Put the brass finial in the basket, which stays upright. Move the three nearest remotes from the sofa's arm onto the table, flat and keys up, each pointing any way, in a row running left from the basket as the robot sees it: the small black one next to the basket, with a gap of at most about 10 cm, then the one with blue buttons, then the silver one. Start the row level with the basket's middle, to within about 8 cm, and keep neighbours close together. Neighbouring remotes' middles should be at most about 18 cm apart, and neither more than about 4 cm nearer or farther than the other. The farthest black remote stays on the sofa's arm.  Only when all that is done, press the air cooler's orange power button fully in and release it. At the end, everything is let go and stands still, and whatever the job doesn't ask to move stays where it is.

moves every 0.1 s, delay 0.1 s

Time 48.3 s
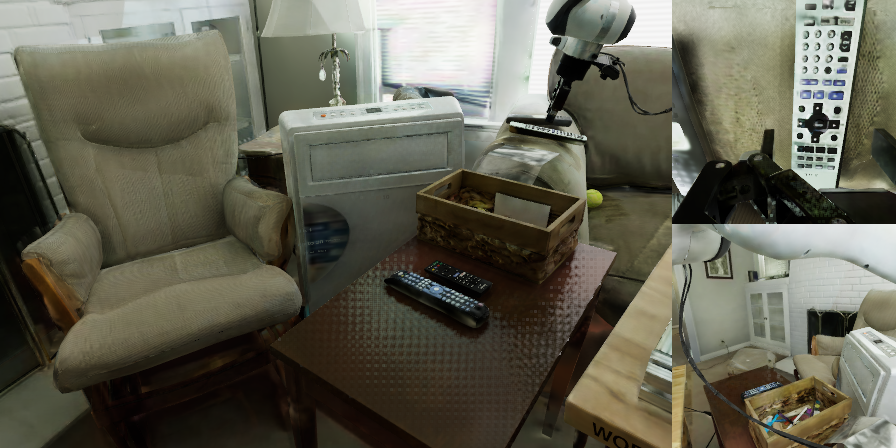C527 R645593564478596515460505409070e645493441

R499497499
R499497499
R499498499
hold
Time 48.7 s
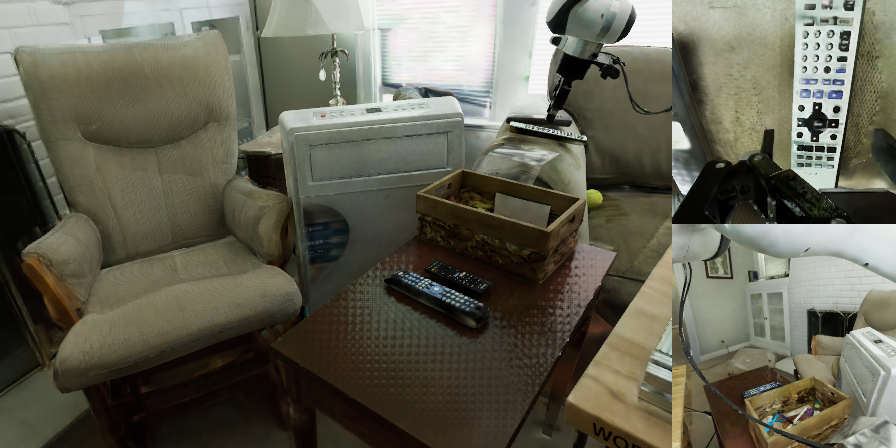C527 R645592564478596515460505409070e645493441

hold
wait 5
R500509500
R501517500500499500500
R501525500
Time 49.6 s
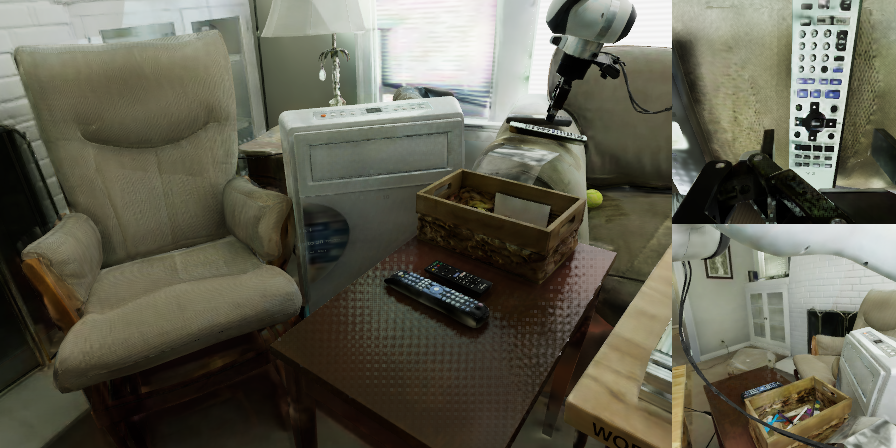C527 R645592563478596515460505409070e645493441

R501532502
R502530504
R502526507
R502518509
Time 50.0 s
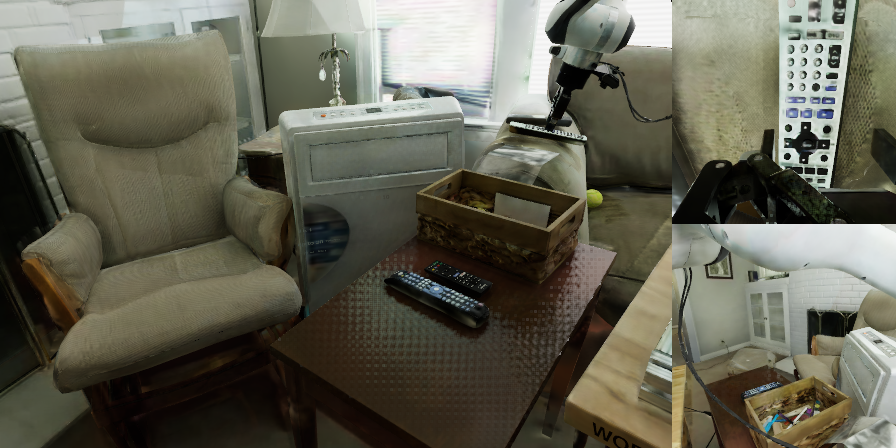C527 R644599561477597513460503408070e645495441

R501512510
R501507510
R500505510
R500505509
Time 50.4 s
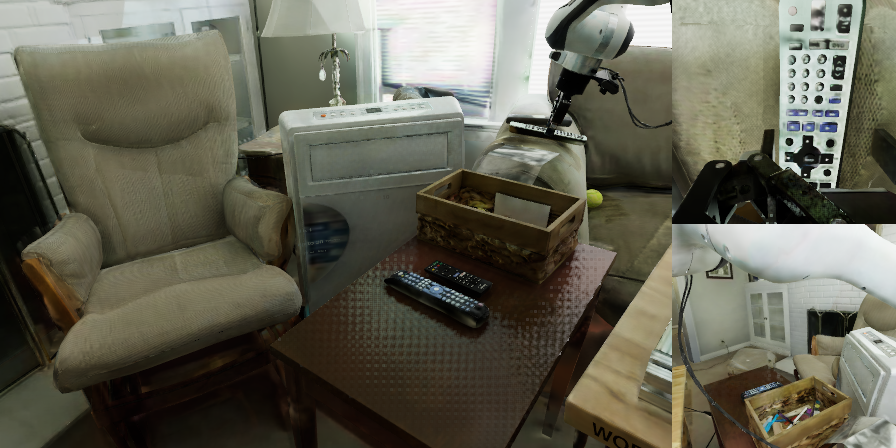C527 R645601561477597513460503408070e645498441

R500506508
R500505508502499499460
R500501508502499499460
R501497508502500499460
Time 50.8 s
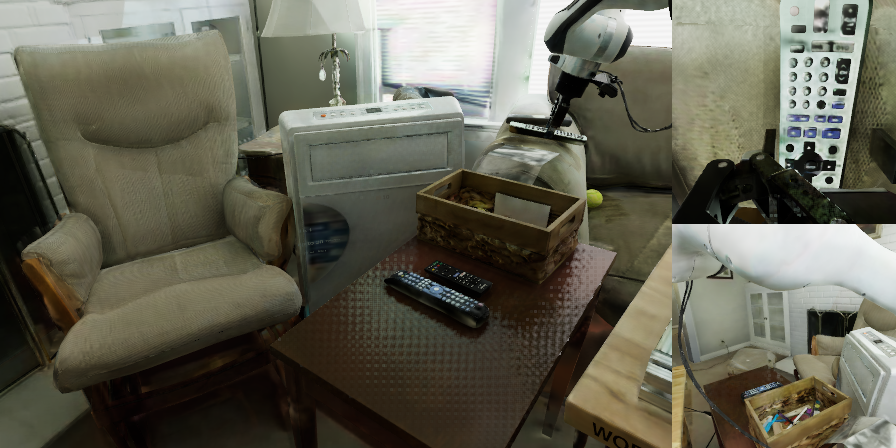C527 R645604562477596513460504408063e644500441

R502495506501500499460
R502495502500500499460
R502496500499500499460
R502497498499500499460
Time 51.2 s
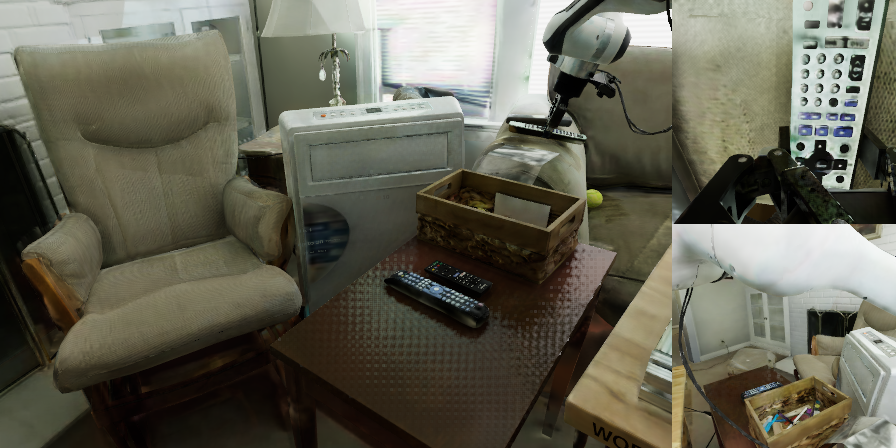C527 R644603564478596516461506408050e644503441

R501498497
R501499497
R501499497
R501499497
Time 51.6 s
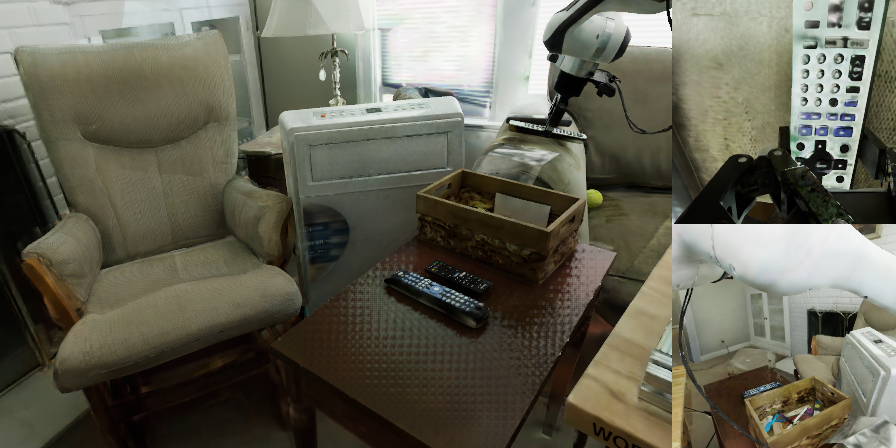C527 R644603564478596516461506408050e644503441

R501499498
R501498498
R501498498
R501498499
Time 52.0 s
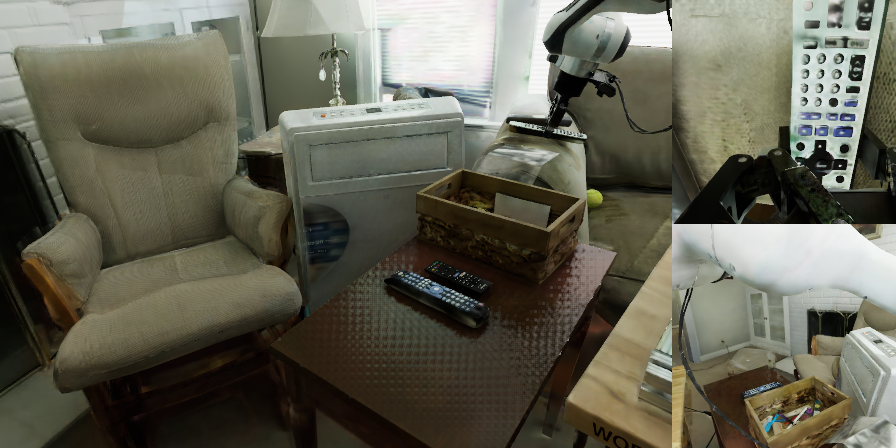C527 R645603564478596515461505408050e644503441

R501498499
R500498499
hold
hold
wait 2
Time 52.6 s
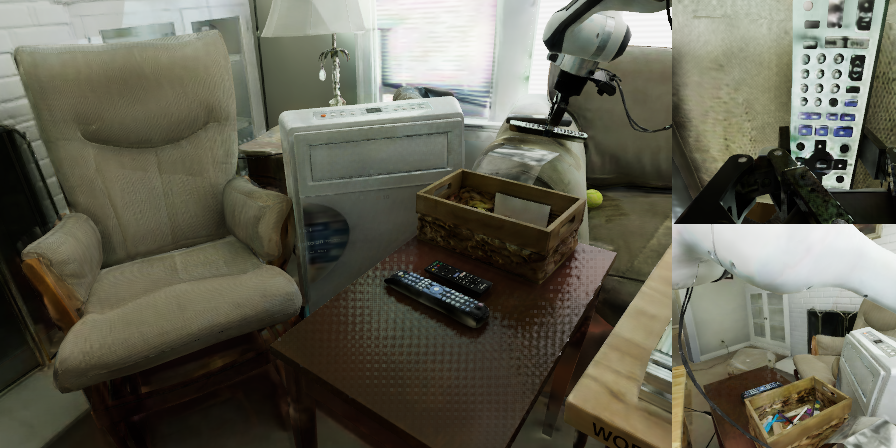C527 R645602564478596515461505408049e644502441

hold
hold
hold
hold
hold
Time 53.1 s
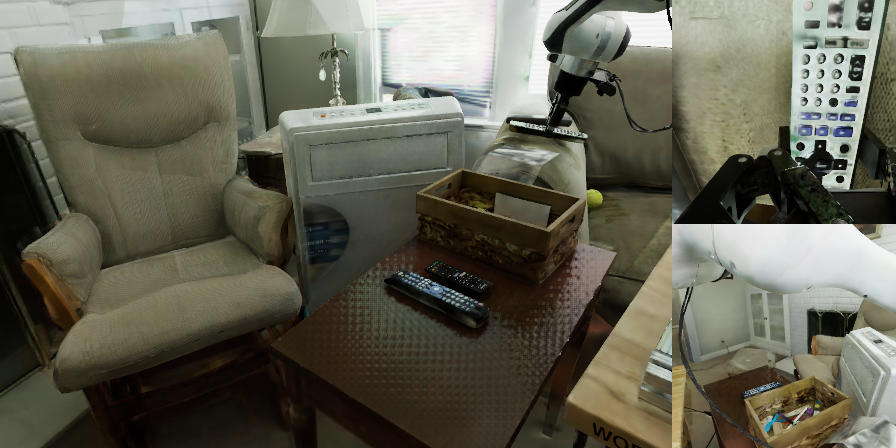C527 R645603564478597515461505408049e644502441

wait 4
R501489500
R500477500
R493464489500501500490
R491467486
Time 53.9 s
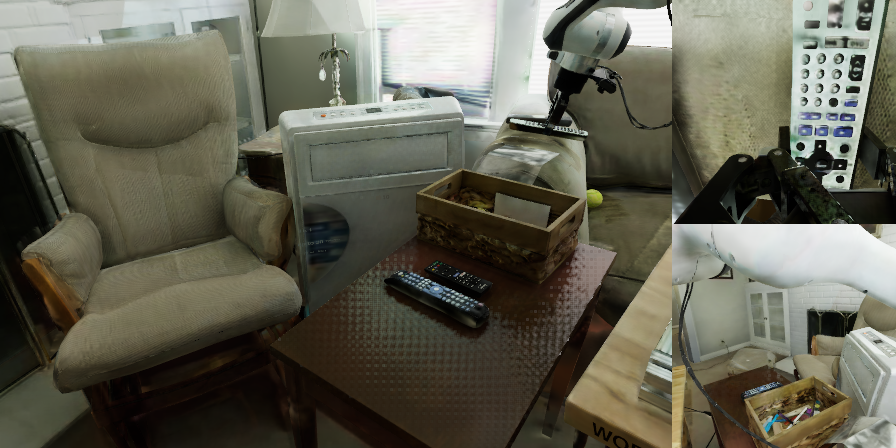C527 R645600564479597515461505408049e644499441

R483460471499503500490
R471470451499504500490
R460480432499505500490
R448492412497505500490
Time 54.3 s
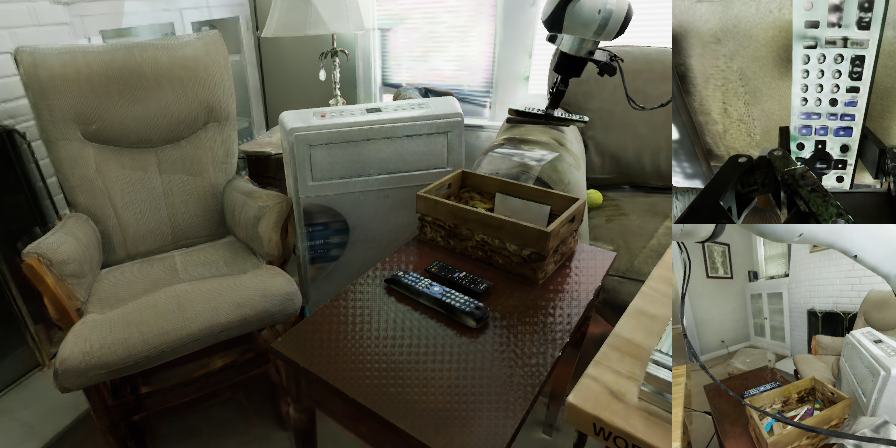C527 R641587562481596518458509410049e643482439

R437513387493504501490
R430537364488504502490
R429555350485504502490
R431561346484504501490
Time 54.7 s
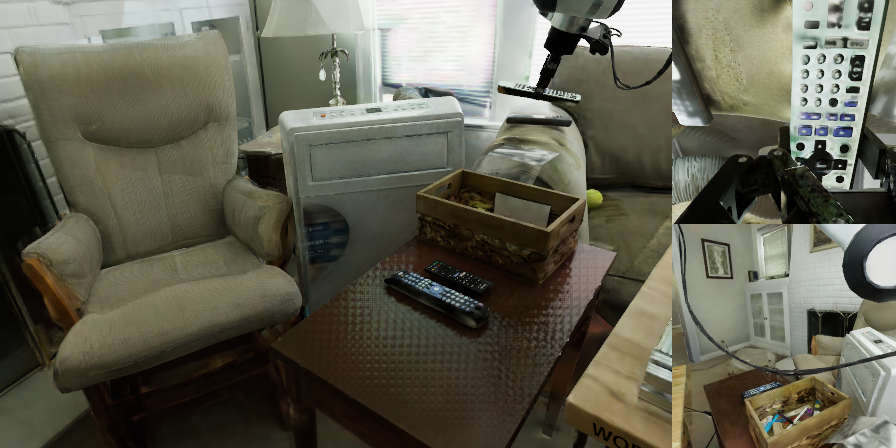C527 R628574551483595526453516413049e638459430

R435552353487505500490
R438532372492505500490
R441507400498506500490
R441490421501506500490
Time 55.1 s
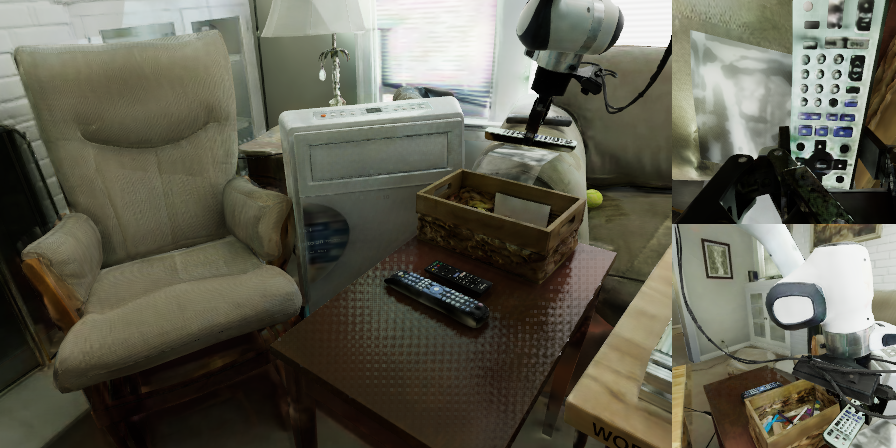C527 R610592510485598513450504414049e630447421

R440484431502506499490
R438484436502506499490
R437487438502506499490
R437489440502506499490
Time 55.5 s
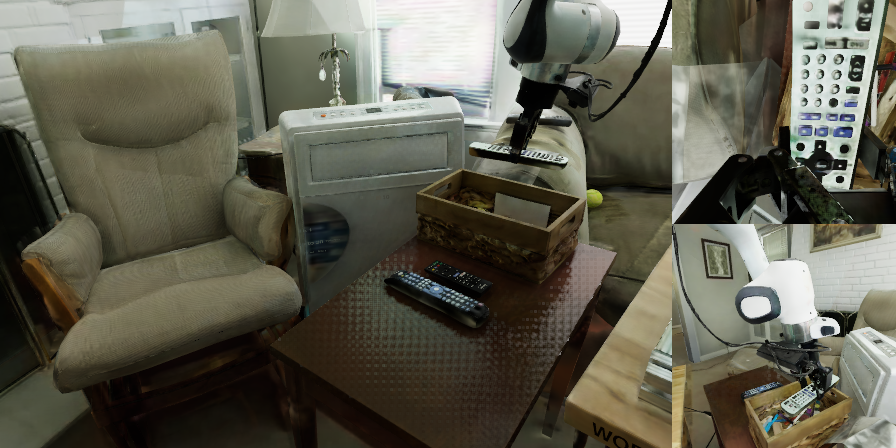C527 R593591485488599512445503417049e620438412

R437491442503506500490
R436491443503505500490
R436492443503505500490
R435492444502505500490
